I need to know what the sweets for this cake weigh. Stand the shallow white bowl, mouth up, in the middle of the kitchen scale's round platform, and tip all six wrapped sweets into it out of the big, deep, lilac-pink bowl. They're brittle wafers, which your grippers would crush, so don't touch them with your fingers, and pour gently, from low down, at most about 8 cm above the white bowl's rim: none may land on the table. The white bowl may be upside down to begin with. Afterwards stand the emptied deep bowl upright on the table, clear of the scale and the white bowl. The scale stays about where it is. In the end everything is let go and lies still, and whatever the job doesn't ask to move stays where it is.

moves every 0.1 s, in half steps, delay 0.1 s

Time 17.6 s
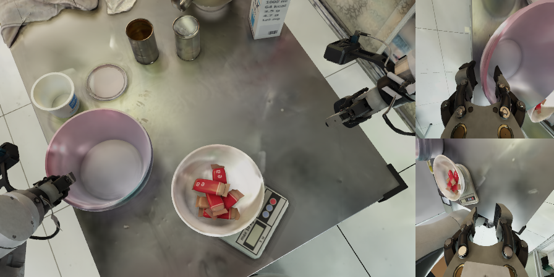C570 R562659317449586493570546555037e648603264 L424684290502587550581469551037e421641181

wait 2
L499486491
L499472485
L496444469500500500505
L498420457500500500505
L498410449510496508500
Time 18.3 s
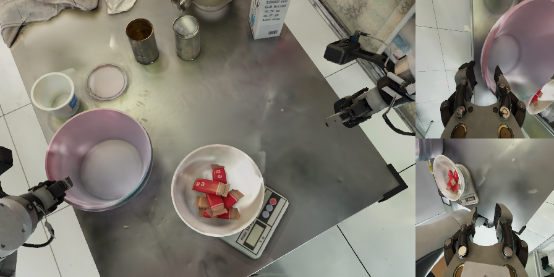C570 R562659317449586493570546555037e648603264 L424677285503587549581469551040e419638177

L503414442519494513500
L508444450516496510500e488474428
L506466464512496508500e493480447
L502486482504498506500
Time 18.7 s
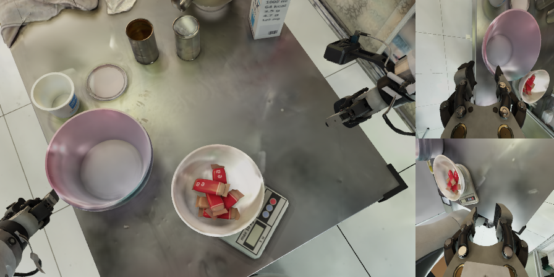C570 R562659317449586493570546555037e648603264 L425662276495581558581469550042e416633165

L502496494
hold
hold
hold
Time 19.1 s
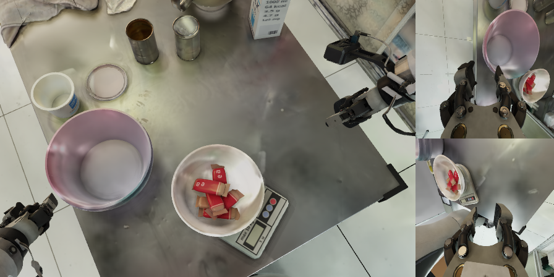C570 R562659317449586493570546555037e648603264 L425661274494581559581470550042e415632163

hold
hold
hold
hold
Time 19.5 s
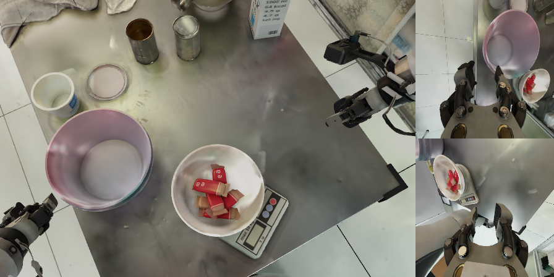C570 R562659317449586493570546555037e648603264 L425661274494581559581470550042e415632163

hold
hold
hold
hold
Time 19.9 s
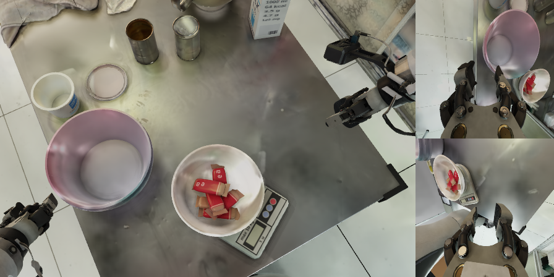C570 R562659317449586493570546555037e648603264 L425661274494581559581470550042e415632163

hold
hold
hold
hold
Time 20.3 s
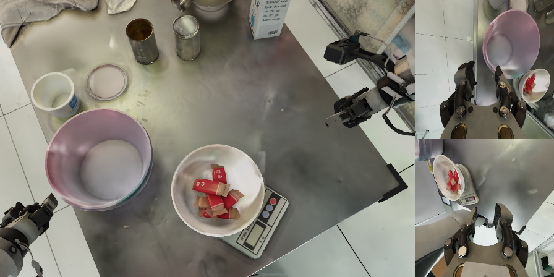C570 R562659317449586493570546555037e648603264 L425661274494581559581470550042e415632163

done
